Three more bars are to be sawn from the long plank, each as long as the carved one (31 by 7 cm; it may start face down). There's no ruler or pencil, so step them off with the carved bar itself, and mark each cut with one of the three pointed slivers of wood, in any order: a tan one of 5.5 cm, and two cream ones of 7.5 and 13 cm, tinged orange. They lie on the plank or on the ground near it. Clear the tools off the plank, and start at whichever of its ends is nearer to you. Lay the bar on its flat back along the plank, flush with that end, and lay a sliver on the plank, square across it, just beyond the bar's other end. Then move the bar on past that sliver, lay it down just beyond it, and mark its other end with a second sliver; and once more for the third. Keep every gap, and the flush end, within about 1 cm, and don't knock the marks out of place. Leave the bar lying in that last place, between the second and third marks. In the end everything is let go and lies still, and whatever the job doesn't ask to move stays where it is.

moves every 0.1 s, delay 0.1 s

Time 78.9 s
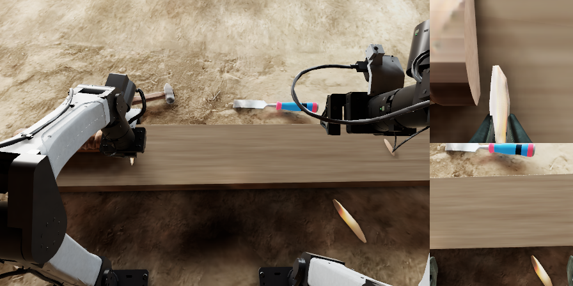C561 R570602314503588547600498498098 L448661326497600508600502502012

L498505499
L499502500
hold
hold
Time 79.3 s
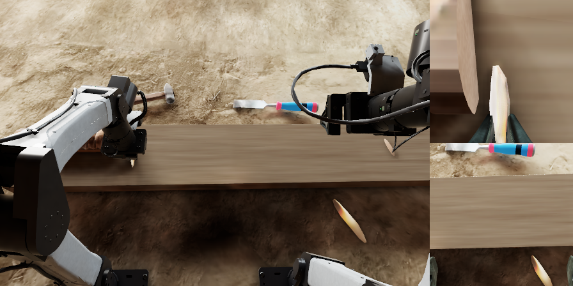C561 R570602314503588547600498498098 L448662326497600506600503502012

hold
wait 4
L500500499500500500518
L500500499500500500518
L500498499501500500514
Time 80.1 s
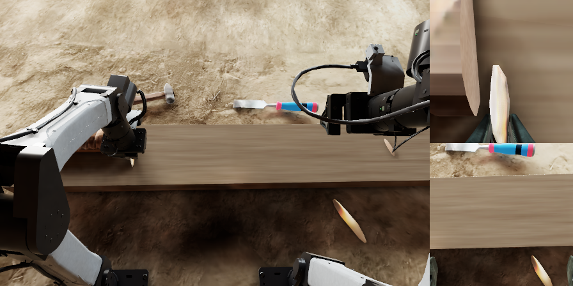C561 R570602314503588547600498498098 L448662326497600506600502502028

L500496500
L500491500503500500500
L500487502505500499500
L500478504508500499500
L500469504509500499500
L491460508509510500500
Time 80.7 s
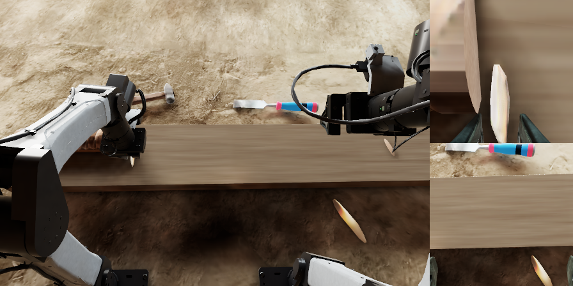C561 R570602314503588547600498498098 L448659326498600509600502502028

L481457512508519501500
L467466516508537504500
L459476518508551506500
L453484516507562509500
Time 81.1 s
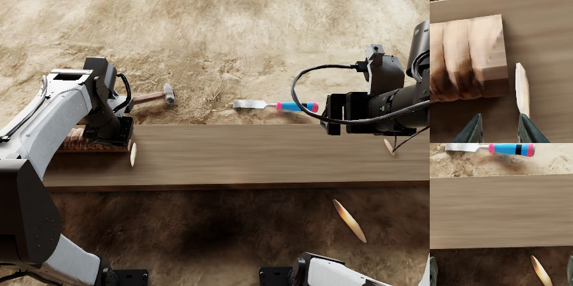C561 R570602314503588547600498498098 L438649331499599516598505478028

L451488516505567511500
L451493516503571513500
L451496517501573514500
L453497517499571514500
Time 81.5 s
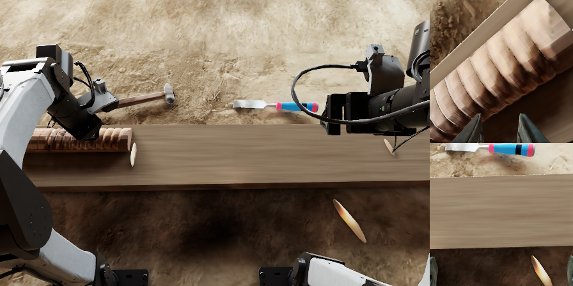C561 R570602314503588547600498498098 L421646335499598520566516427028

L456496516499569514500
L468497512499556511500
L479499508499544509500
L492499504499528505500
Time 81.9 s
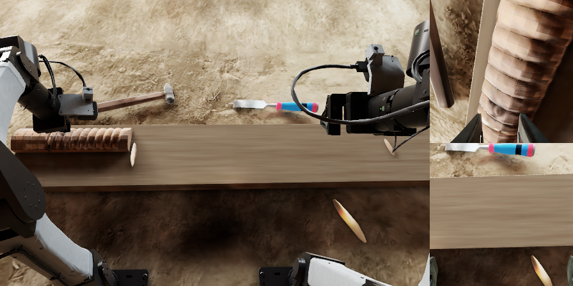C561 R570602314503588547600498498098 L407645339498598520515520403028

L498500502499517503500
L501500501500509501500
L501501500500504500500
hold
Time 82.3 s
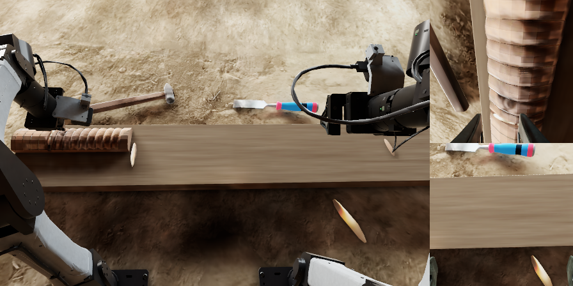C561 R570602314503588547600498498098 L406645339498598520501520402028

L502501499
L501501499
hold
hold
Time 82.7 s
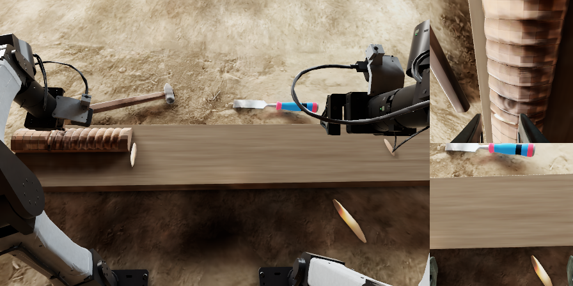C561 R570602314503588547600498498098 L407645339499598520500520402028

hold
L501508499497500499540
L500515498495500498540
L499524497493499498540
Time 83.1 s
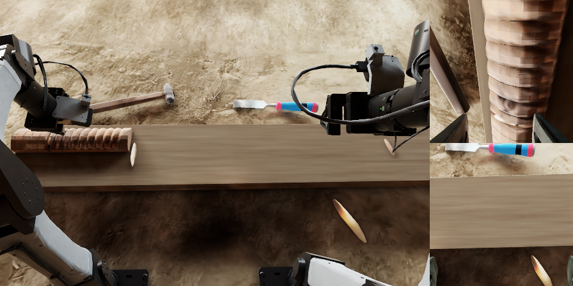C561 R570602314503588547600498498098 L407646339500598518500518402068

L499528497492499497529
L499530496491499497517
L499533495491499497500
L500529495492499498500
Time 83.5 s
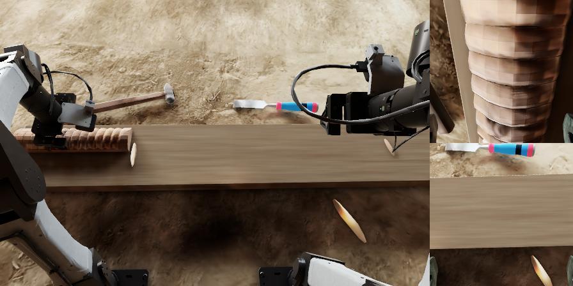C561 R570602314503588547600498498098 L406656338503600509501509400096

L500526495492499498500
L501519495494500498500
L500514496496500499500
L500507498
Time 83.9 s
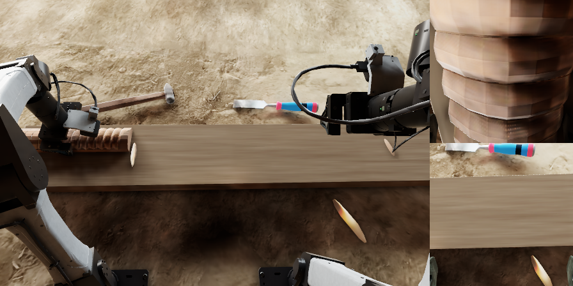C561 R570602314503588547600498498098 L407662337506600503501503400096

L500504498
L500504498
L500504498
L500504498
L500504498
L500504498
L500504497
L501503497
L500503497
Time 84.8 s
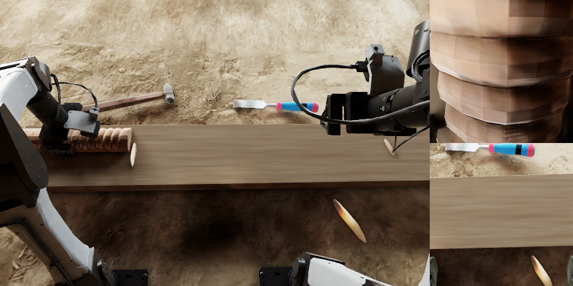C561 R570602314503588547600498498098 L407662337506600502502502400096

L500503497
L501503497
L501503497
R502504498499499500460 L501501497499500500460
R504508495498497499460 L501500497499500500460
R509520489495494498468 L500498499499500500460
R513530483493490498487 L500499499499500500460
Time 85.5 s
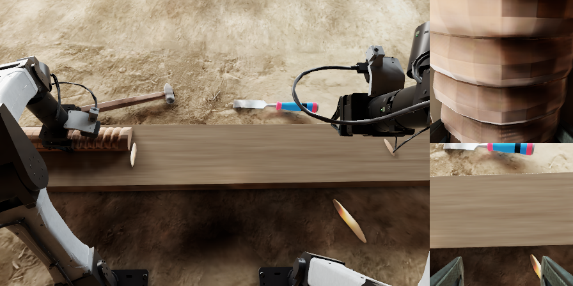C561 R571604313503590544600498498052 L407662337506600503501503400072

R517539477491485497494 L500497499500500501460
R519545473490480496500 L500495499500500501460
R519549471489477495500 L500491500501500501490
R520550471488475494500 L499487501503500502490
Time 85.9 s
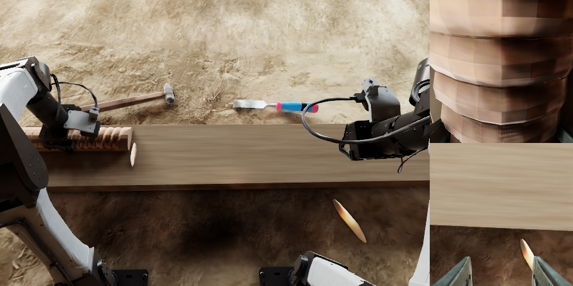C561 R579619305501595531599496510047 L407662337506600503501503400072

R520550470488474494500 L499478502505500502490
R522551469488474494500 L499470502507500503490
R524552467487475494500 L501453503508500504490
R525552466486475493500 L504435504509499504490
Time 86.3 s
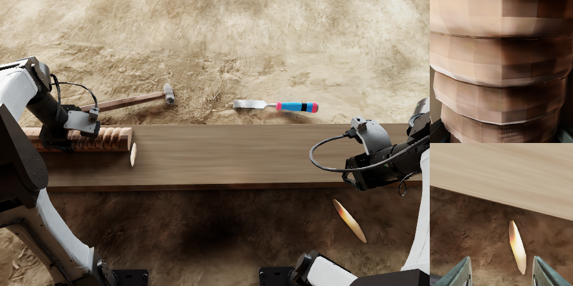C561 R588635296500598519595494530047 L407662335507600500501500400072

R527551464486476494500 L525432510512499504490
R528551462486478496500 L544434518516499504490
R526543463490484497500 L565448515514499502490
R522536465493488499500 L575461511512498500490
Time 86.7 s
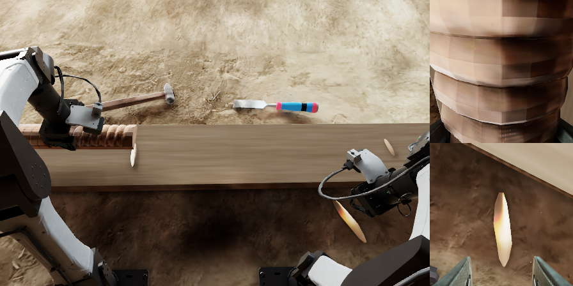C561 R598650287504600509588493546047 L419651336505600502499502400072

R515524473496491500500 L576473506509496499490
R509517480497492501500 L576478503508494497490
R503511489497494501500 L576478503508494497490
R500508493498496501500 L577477503509493496490
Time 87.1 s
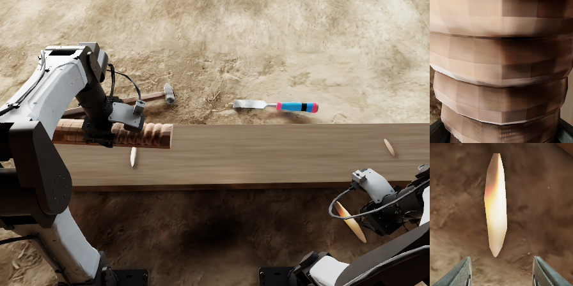C561 R603655282504600507586492551047 L443651335505600500496500400072

R499506495498497502500 L577476504510493495490
R498506495498498502500 L578478505510493494490
R498506496 L579481506509493494490
R498505496 L580484508508493493490
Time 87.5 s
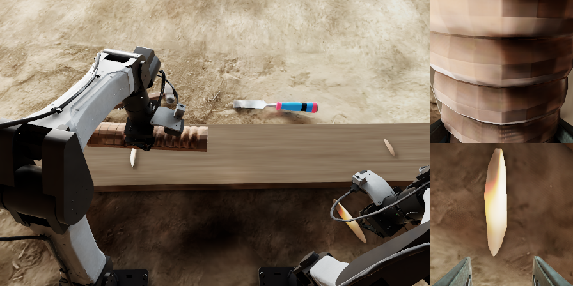C561 R603656281504600507585493552047 L467651334506600502496502400072

R498504496 L572491511508493493490
R499503497 L562497511507493494490
R499501499 L544496511507494495490
R500501499 L532492512507495495490
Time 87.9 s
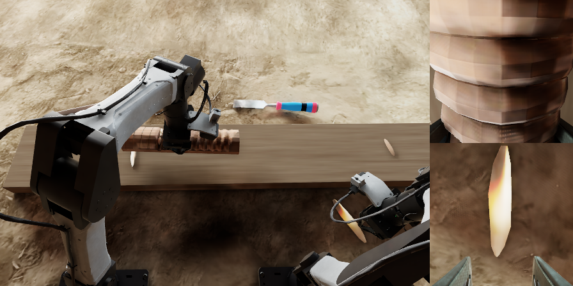C561 R603657281503600506585495553047 L486657334507600502498502400072

L521485513508496495490
L516481513508497495490
L515479513508498495490
L514479512507499495490
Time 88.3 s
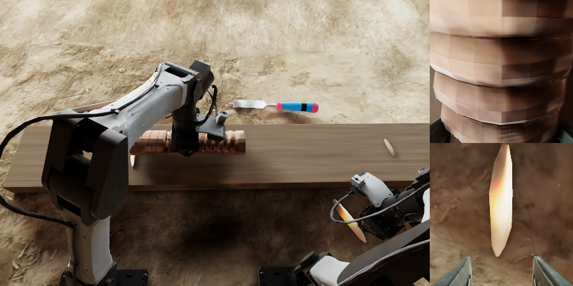C561 R603657280503600506585495553047 L487658334507600502501502400072

L514479512507499495490
L512482510506499496490
L508487505504499497490
L504491503503500498490
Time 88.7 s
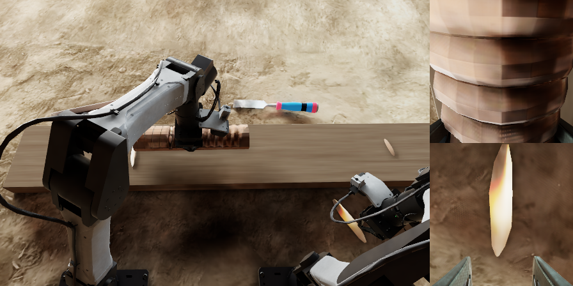C561 R603657280503600506585495553047 L490655337509599507502507400072

L502493502
L501494502
L501494501
L501494501
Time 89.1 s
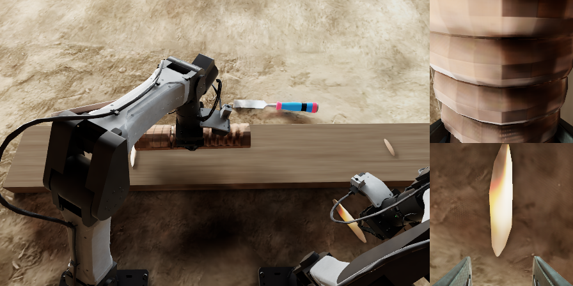C561 R603657280503600506585495553047 L491655337509599508502507400072

L501494501
L500494500
L500495500
L500496500
hold
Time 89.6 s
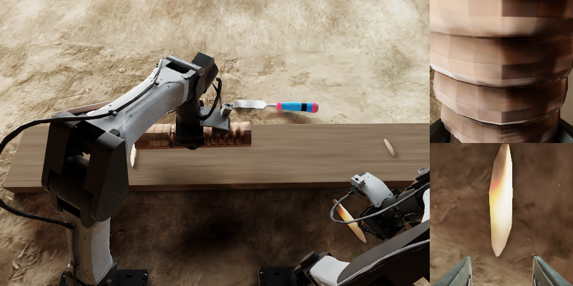C561 R603657280503600506585495553047 L491653337510599509502509400072

hold
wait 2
R500507501 L498508499498500501490
R500515501 L497515499497500502490
R499528500 L497522498495500503490
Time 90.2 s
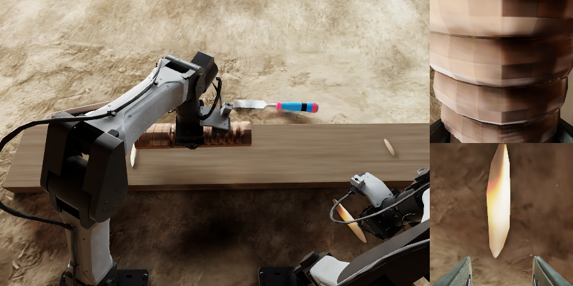C561 R603659281504600506584494553047 L491653338511599509502509400072

R499536500500501501500 L495530496493500505490
R497533499 L495531495492500505490
R496527498 L495533495492500505490
R497516499 L495530495492500505490
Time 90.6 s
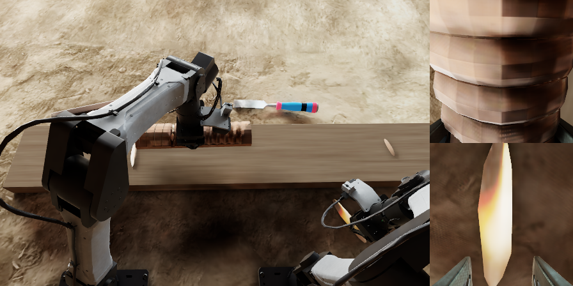C561 R603671281504600506585493553047 L491655338510599509502508400072

R498509500 L495526495493500505490
R499503500 L495524495493500504490
L495523495494500504490
L495523495494500504490
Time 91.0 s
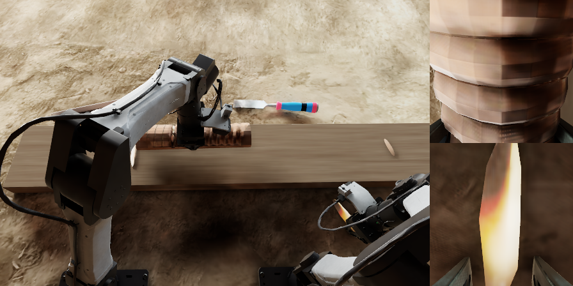C561 R603673281503600506585494553047 L491656338510599508502508400072

L495523495494500504490
L495520495494500504490
L495513496496500503490
L496506497
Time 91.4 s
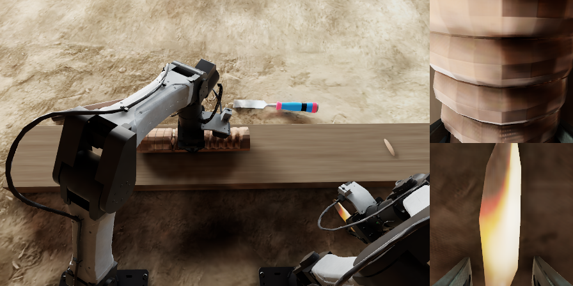C561 R603673281503600506585494553047 L491661337507600503502503400072

L497502497
L497502497
L498501498
L498500499
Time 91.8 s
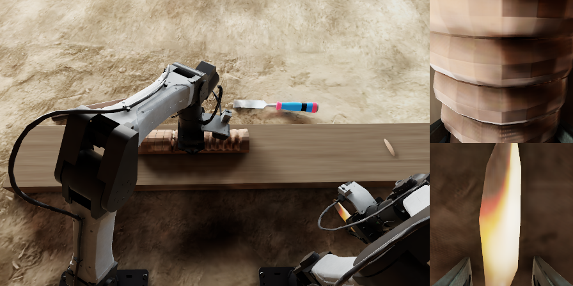C561 R603673281503600506585494553047 L491661337507600503502503400072

hold
R500501501501500501460 L499499500500500500526
R500500501501500501460 L500498500500500500526
R500500502501500501476 L500498500500500500521
R500501502501500501478
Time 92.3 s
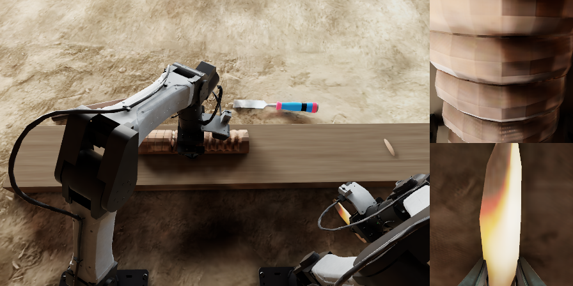C561 R603673280503600506585494553023 L490661337507600503502503400096

R500499502501500500478 L500496501
R499497502501500500478 L500495501501500499500
R500492502 L501491502503500499500
R500487502 L502488503504500498500
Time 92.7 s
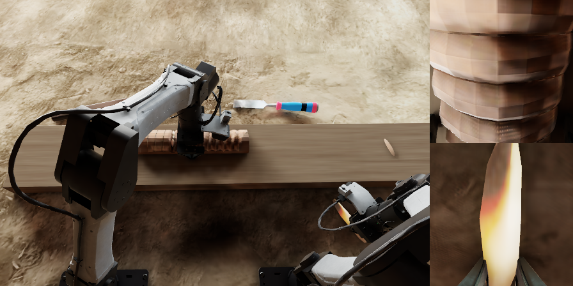C561 R603673280503600506585494553023 L490661337507600502502502400096

R501478503 L501482502505500497500
R504469505 L501475503506500497500
R504450514504500495490 L499464502507500496500
R500436519505500495490 L498456502506500497500
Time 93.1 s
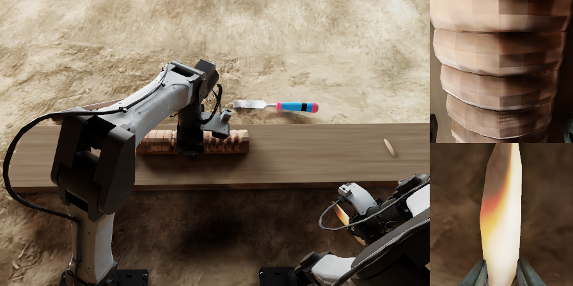C561 R600667278498600502585501553023 L490658337508600505502505400096

R480440534506509495490 L478453498505500497500
R463450547506518495490 L461453498505499497500
R446468552506525498490 L439463493504499498500
R441480553506530499490 L429477486501500499500
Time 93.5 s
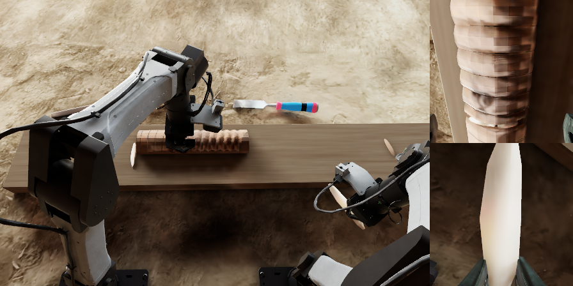C561 R588653289500600503586498551023 L479645335509599508504508400096

R436486554506534500490 L426489481
R433487556506536501490 L427493480498504500500
R433489558505537502490 L429492480498505500500
R431490557504538503490 L430491480499505500500
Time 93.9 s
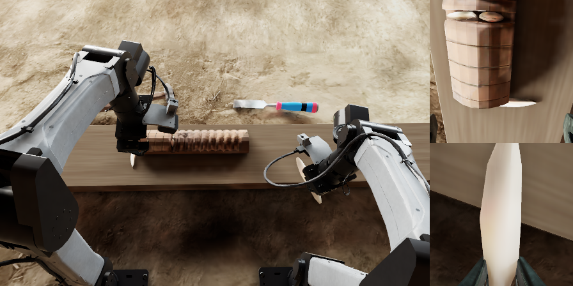C561 R564652304501600505595497531023 L453642328507600505506505400096

R434492555505533502490 L435492481499506499500
R437494553505528501490 L440493482499506499500
R453495540504521501490 L458494487500506499500
R467495531504515500490 L472496490500506499500
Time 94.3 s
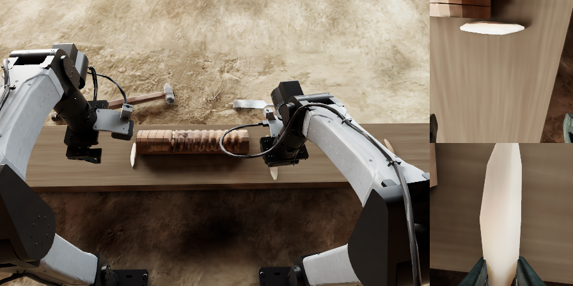C561 R542654318500600505600499509023 L431640322506600503506503400096

R483491519504511500490 L488496493501505499500
R491489514505507499490 L495497495501503499500
R495489511505504499490 L500497497
R496489510505502499490 L500497497
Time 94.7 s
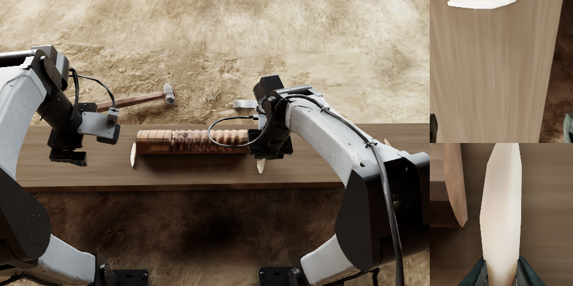C561 R539655320501600504600499501023 L428640321507600503502502400096

R496489510505501499490 L500497497
R496489510505501499490 L500497497
R497491508504500499490 L500497498
R498494504 L501499499
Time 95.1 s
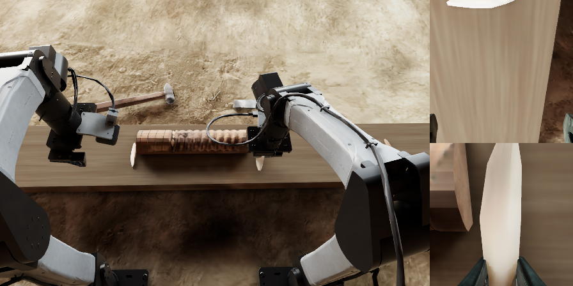C561 R538653322501600507600499500023 L428640320507600504502503400096

R499496502 L501500499
R500498501
R500498500
hold
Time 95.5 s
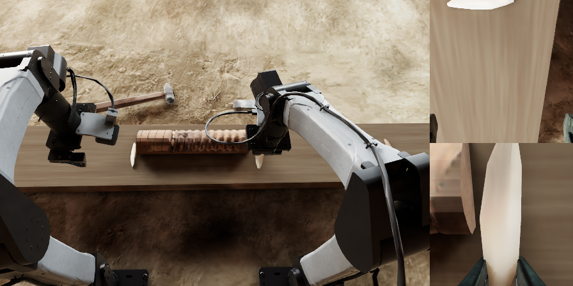C561 R538653322502600508600498500023 L428640320507600503502503400096

hold
R495504499498500500490
R491509498496500500490
R492515497494500499490
R496521495492501499490
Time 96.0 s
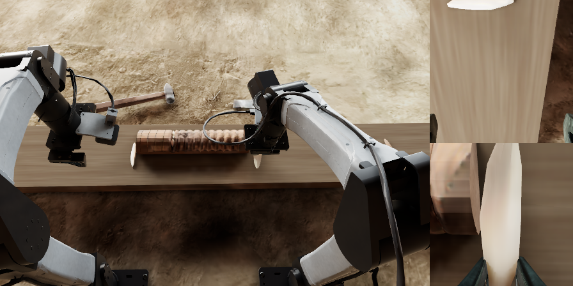C561 R536654322502600507600498501023 L428640320507600504502503400096

R500521495492501498490
R501518495493501499490
R500515496494500499490
R500512496495500499490
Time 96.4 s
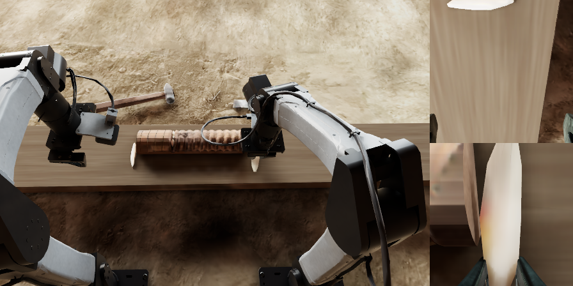C561 R536658321504600502600496501023 L428640320508600504502503400096

R500510496496500499490
R500507497497500500490
R500506497
R500506497
